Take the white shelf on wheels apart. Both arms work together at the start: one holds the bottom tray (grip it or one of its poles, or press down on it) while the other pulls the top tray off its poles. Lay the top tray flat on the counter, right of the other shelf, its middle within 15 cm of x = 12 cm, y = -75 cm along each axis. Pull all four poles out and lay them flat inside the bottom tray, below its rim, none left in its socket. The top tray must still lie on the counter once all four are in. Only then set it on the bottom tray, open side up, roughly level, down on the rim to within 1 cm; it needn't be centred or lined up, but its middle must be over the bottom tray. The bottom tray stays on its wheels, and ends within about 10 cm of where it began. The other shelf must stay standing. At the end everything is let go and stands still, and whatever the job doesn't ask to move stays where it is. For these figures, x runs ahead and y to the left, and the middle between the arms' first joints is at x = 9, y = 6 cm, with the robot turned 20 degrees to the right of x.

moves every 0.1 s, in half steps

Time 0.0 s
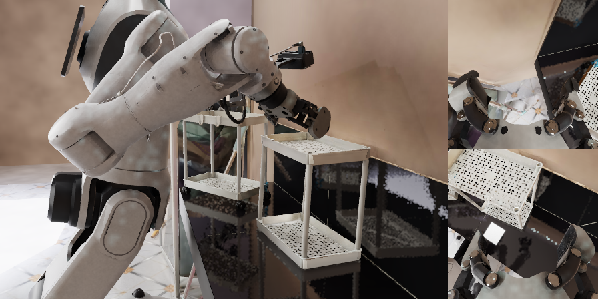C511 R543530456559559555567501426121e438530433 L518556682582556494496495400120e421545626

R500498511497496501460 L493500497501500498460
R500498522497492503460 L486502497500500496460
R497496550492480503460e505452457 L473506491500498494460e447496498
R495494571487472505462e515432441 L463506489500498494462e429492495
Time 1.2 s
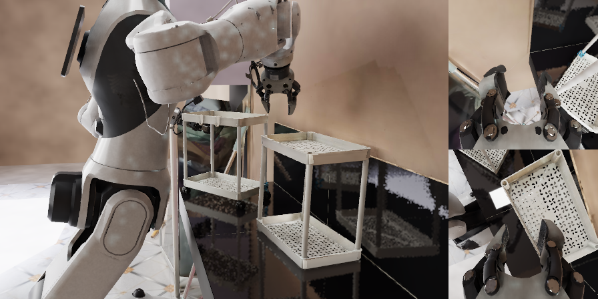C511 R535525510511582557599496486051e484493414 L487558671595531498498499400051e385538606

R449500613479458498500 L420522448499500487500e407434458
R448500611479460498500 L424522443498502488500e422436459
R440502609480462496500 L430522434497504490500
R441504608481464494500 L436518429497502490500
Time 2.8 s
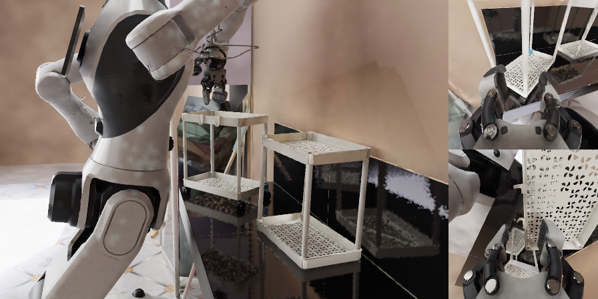C511 R491525592489599510568500573051e515442511 L451565621599501489489499401051e359505585

R491500516e469482522 L494504489
R504500506 L497504497
hold
hold
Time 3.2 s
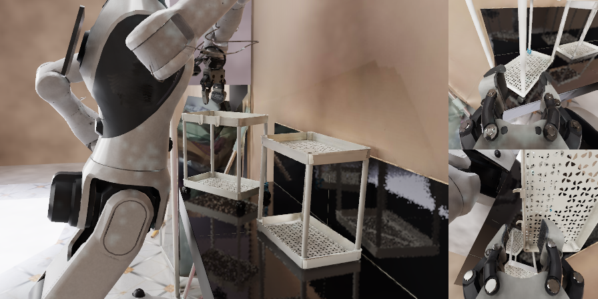C511 R490525593490599509568500574051e512440514 L450566620599500488488499401051e359505585

hold
R497512501 L509500499
R495522502 L520498499
R496540500 L544494498
R494552500e496512520 L560492496
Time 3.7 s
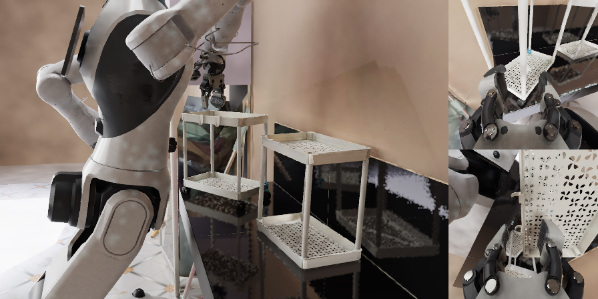C511 R490531594490599510568500573051e512441515 L456566620599502488488499401051e359507584

R494550498e497512518 L561490495
R499542497 L554492494
R501534498 L541494495
R499530497 L531494498e503510508
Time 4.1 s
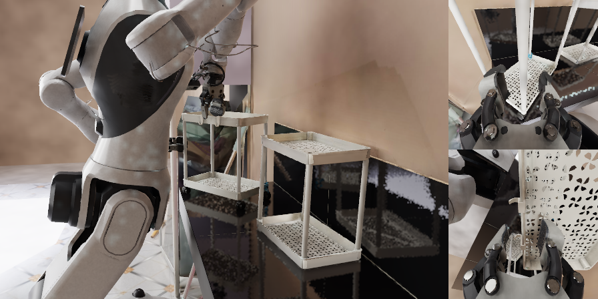C511 R490538594490599510568500574051e512443518 L465566619599501488488499401051e362512583

R499516497 L515498500e501504509
R497506497 L505498498
hold
hold
hold
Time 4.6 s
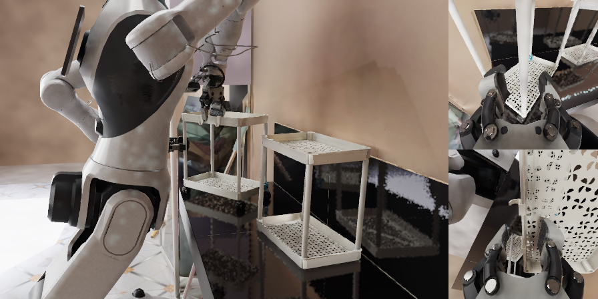C511 R489540594490599509568500574051e512444518 L466566619599501488488499401051e362512584

R500502500500500500460 L502498501501500498460
R500502500500500500460 L502498501501500498460
R500502500500500500463 L500502500500500500463
R500500500500500500482 L500502500500500500482
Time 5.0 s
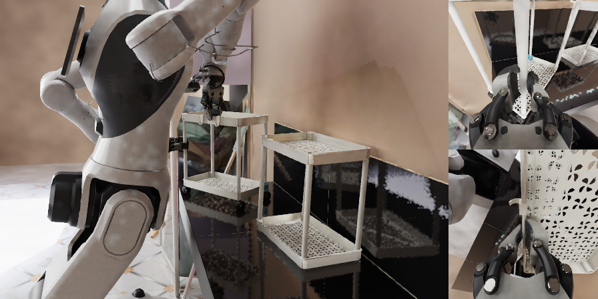C511 R489540594490599509568500574004e512444518 L467565619599500488488499401011e362512584

L500502500500500500490
L500502500501500503490
L500502500501500503490
R500492500
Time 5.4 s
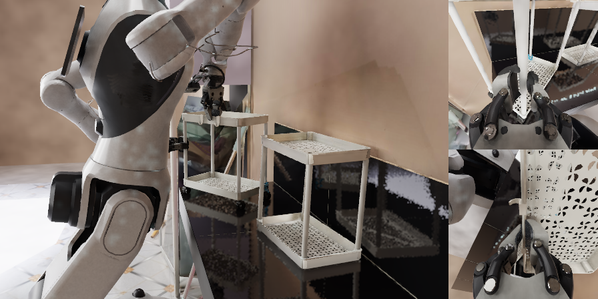C511 R490540594490599509568500574004e512444518 L467565619599500488488499401011e362512584

R500484500
R500476500
R499470502
R499464502
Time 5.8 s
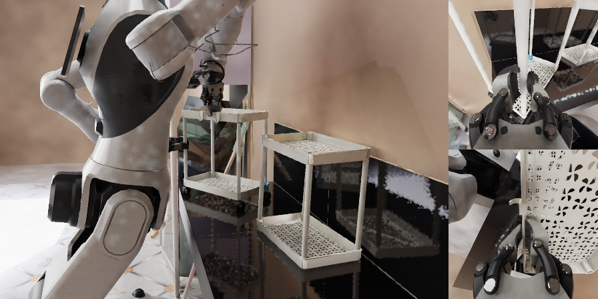C511 R489536593490599509568500574004e512443517 L467565619599500488488499401011e362512584

R501458503
R505460504
R505466504
R504480502
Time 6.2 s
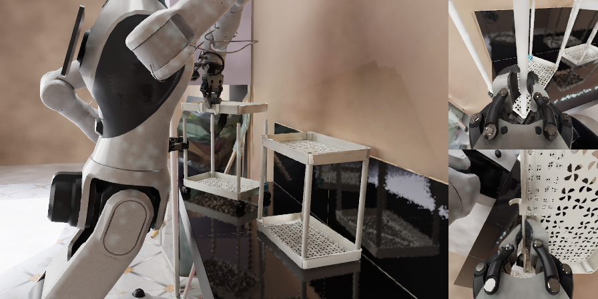C511 R489529593489599509568501574004e510440516 L467565619599500488488499401011e362512584

R504490502
R502496501
R502496501
R502496501
R502496501
hold
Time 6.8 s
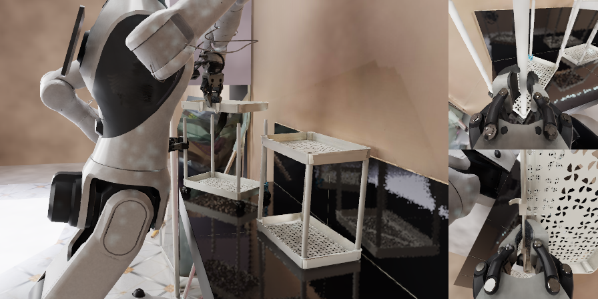C511 R489529593490599509568500574004e510440515 L467565619599501488488499401011e362512584

hold
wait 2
R506500490
R511498479500504500496
R523496449501508498496
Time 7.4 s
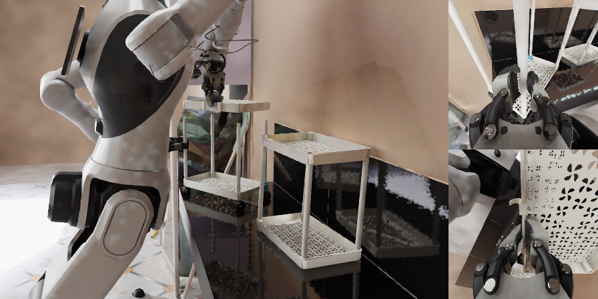C511 R491528590490599510569500572004e512438511 L467565619599501488488499401011e362512584

R532496427500512500496
R546494402498516499496e511468405
R552492387498518499496e509470387
R556488378501520498496
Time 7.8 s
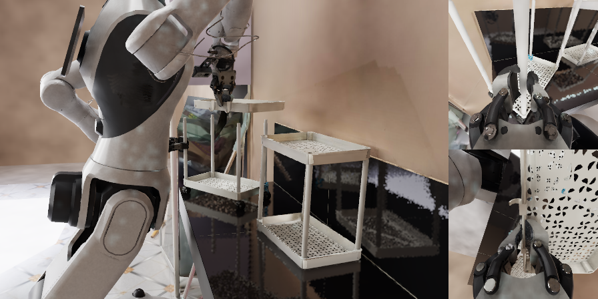C511 R501526570491599510577500564004e514434491 L467565619599501488488499401011e362512584

R557490376500520500496
R554490377500522500496
R554490377500522500496
R551492376500522500496
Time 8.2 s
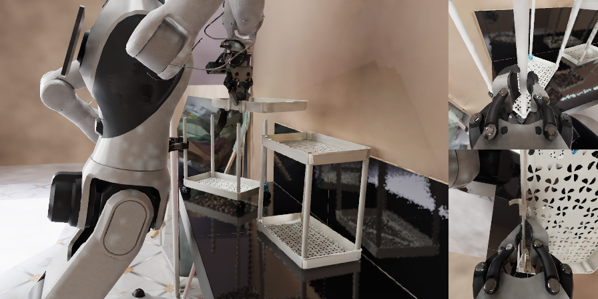C511 R512524544493599511586500551004e513435463 L467565619599501488488499401011e362512584

R548492377500524500496
R544494377500528500496e468560362
R541496378503530499496e458574366
R534498380502532501496
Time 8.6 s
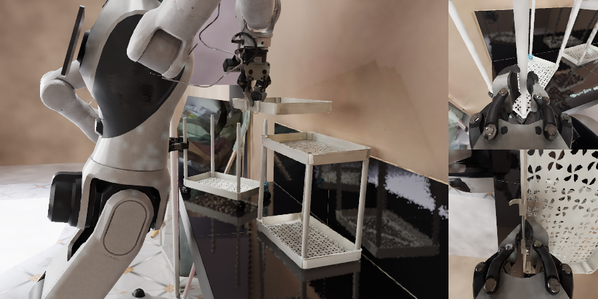C511 R522523518496599512595500532004e505447436 L467565619599501488488499401011e362512584

R531496381502534501496
R525498385502536501496
R523500386503538499496e416592420
R519502389504538500496e387536443
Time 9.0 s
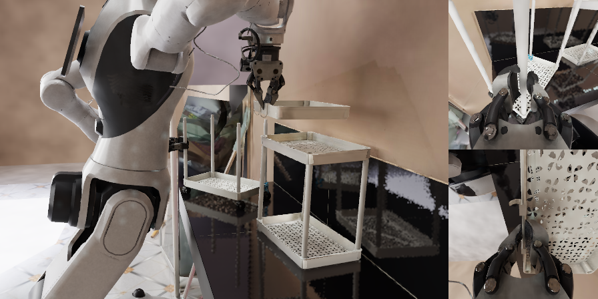C511 R526523495498599512600501509004e491464419 L467565619599501488488499401011e362512584

R521500375503544497496e359490460
R521500358503554497496e336452478
R523502343503562497496e328434499
R523504337503566497496e347434515
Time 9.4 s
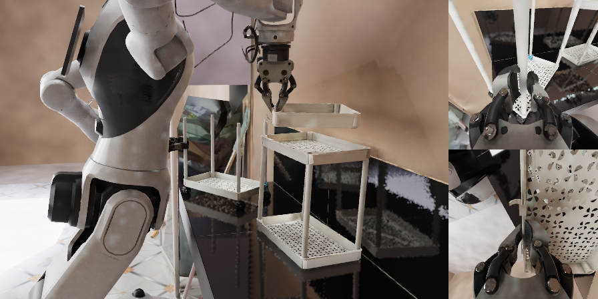C511 R530524471503599514598500478004e468457416 L467565619599501488488499401011e362512584

R520506355501560498496
R519510380497552501496
R523512386497552501496e469466522
R526514390500552500496e483464521
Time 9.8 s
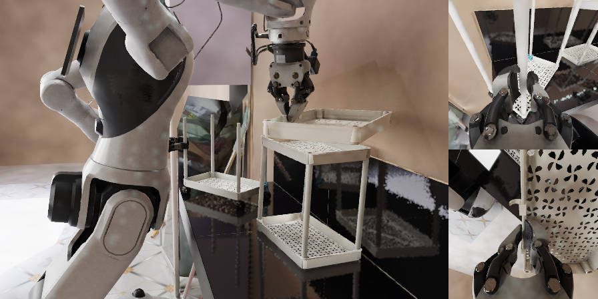C511 R535525446508599512582500443004e456450419 L467565619599501488488499401011e362512584

R525518387497554501496
R529524393499554502496
R532526396499554502496
R532546405500552500496
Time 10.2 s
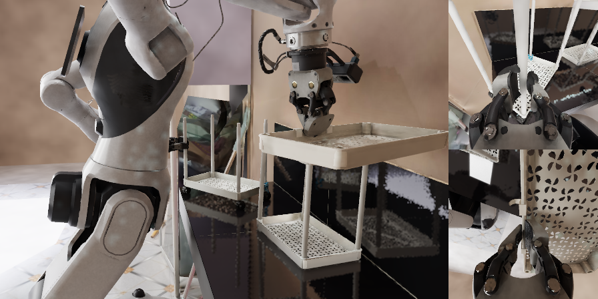C511 R542530425512599508554500416004e459449420 L467565619599501488488499401011e362512584

R533562414500550500496
R530588428499542502496e553520487
R529606440499534502496e558530485
R518626462500522504496
